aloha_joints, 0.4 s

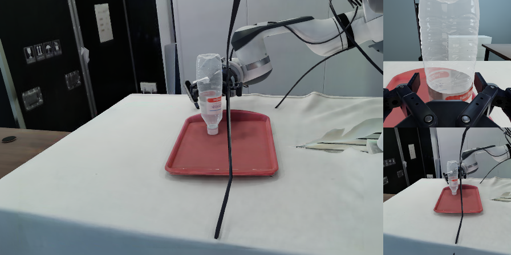R joints -100 99 68 -104 -11 99 -109, 476 -80 119, 2 100 0, 100 -2 0, 88. Camera 244 767 391, 30 -87 -38, -95 -30 -8
[-1.750, 1.732, 1.195, -1.815, -0.199, 1.726, -1.906, 1.00]

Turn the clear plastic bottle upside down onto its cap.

[-1.732, 1.723, 1.219, -1.694, -0.181, 1.619, -1.903, 1.00]
